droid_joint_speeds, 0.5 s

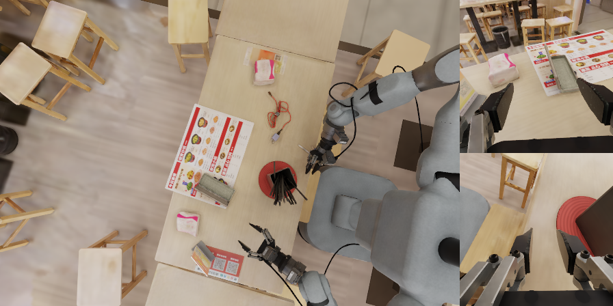R joints -99 -35 24 117 42 34 -20, 307 -146 54, 5 76 -65, 93 21 31, 31. L joints 37 -25 7 -131 -81 26 -37, 533 159 168, 86 -28 -42, -31 -95 0, 73. Camera 649 -46 1142, 2 -8 -100, -97 -26 0

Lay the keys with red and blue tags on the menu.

[-0.06, -0.44, 0.34, -0.32, -0.02, -0.12, -0.77, 0.70, 0.00, 0.00, 0.00, 0.00, 0.00, 0.00, 0.00, 0.28]
